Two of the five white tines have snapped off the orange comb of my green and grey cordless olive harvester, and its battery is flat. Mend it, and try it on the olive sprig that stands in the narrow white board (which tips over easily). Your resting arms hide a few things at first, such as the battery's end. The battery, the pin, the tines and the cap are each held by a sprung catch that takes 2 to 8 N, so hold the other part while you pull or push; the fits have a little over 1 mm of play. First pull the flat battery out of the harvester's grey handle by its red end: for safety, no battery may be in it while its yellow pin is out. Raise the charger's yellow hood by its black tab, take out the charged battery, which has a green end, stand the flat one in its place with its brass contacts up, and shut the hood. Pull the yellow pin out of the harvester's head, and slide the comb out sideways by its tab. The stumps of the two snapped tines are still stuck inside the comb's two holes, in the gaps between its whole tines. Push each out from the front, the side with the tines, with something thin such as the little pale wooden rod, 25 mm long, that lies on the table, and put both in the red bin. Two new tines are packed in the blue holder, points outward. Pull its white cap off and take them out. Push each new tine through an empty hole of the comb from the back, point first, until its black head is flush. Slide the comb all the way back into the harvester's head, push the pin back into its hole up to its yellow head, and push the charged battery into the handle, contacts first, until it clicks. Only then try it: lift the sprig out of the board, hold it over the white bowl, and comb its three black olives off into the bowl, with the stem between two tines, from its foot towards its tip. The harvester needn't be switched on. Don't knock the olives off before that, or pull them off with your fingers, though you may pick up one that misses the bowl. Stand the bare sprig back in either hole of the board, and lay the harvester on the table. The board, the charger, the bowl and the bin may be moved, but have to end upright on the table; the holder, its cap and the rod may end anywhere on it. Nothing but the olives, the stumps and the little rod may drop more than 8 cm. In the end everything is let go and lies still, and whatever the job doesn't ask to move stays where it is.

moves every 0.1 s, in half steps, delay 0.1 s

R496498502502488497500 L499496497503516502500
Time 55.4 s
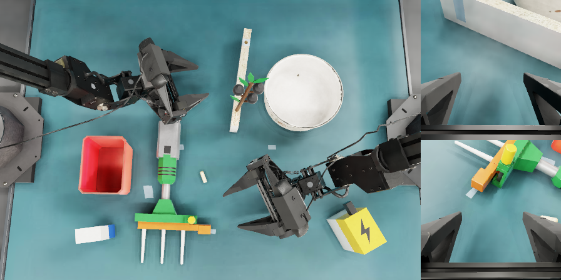C578 R505687252416545469457480588064 L491690321584547528534496406063

R493496503506474492500 L498494496507532504500
R488492511511468491500 L491490496511542505500
R481482514516466494500 L488480492512544503500
R478482512521464497482 L482474488514546505500
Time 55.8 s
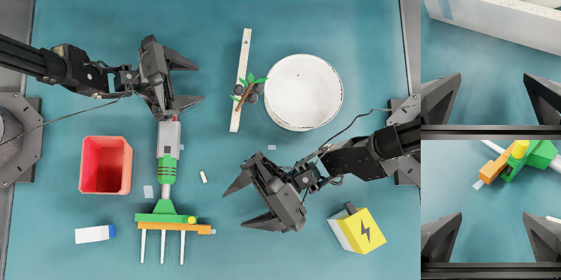C578 R505689252426553458441480578064 L489691320586549511513500401063

R473482511526464498482 L478474483514548505500
R464482510531464501489 L474470485517546504500
R454478510533466505500 L473470487517546504500
R444480511533468508500 L476470486518546505485
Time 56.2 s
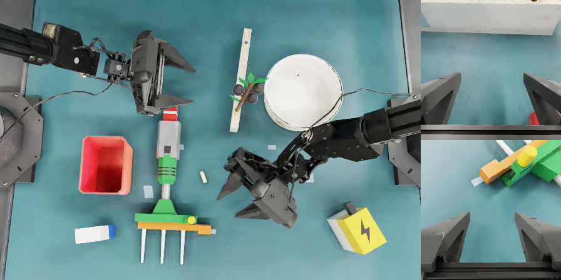C578 R501688253437562453425470559046 L484688317584553491485506401063

R436484512533470508500 L479470488518546505485
R427486516532470507500 L491468492518546502491
R421486517532472507500 L497470498515546503500
R416488518528472505500 L501476498514546505500
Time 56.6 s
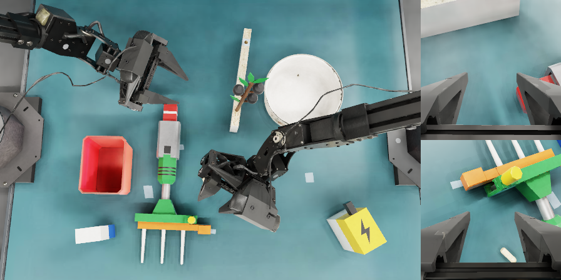C578 R491687254445569454417460538046 L479686314575559472458511410049

R414490517525470502500 L505480503513546506500
R413492518523470494500 L505486503510544509500
R413494518525470488500 L503494502511544512500
R439488515517480492500 L503494502507528507500
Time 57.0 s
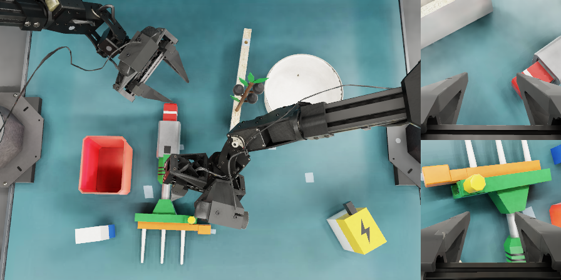C578 R478688255458578454409461516046 L478685314561566457434512426049

R451496515521484490500 L503494502507528507500
R450500517524486485500 L499494502509534508500
R461496512518490491500 L503494502507524504500
R474486506510496500500 L504494501508528506500
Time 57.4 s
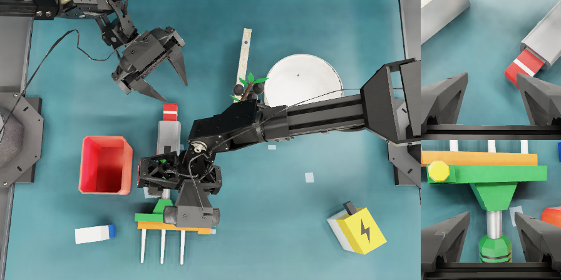C578 R473692258471587461405470504046 L477685314549571450421510439049

R482480498 L503494499512534508500
R486478493500500507500 L503494495513542509500
R486478493498500506500 L504498491513544509500
R486478493498502506500 L505500489513544509500
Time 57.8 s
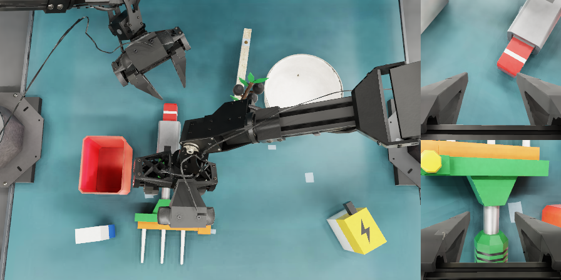C578 R472691259471588463405470502046 L475686314531578445409508459049

R489480495 L508502488512544508500
R492484494 L508508484510542509500
R495488497 L510508482509540508500
R496490499 L510504485507530504500
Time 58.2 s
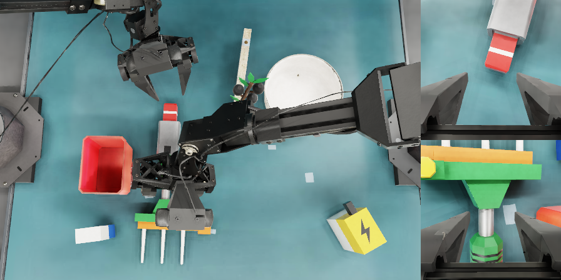C578 R471690258470588462405469503046 L474688312511583445402502483049

R496490502 L512502486505524503500
R496490502 L511502488506522502500
R499492502 L511504488506524502500
R499494502 L510504485504524501500
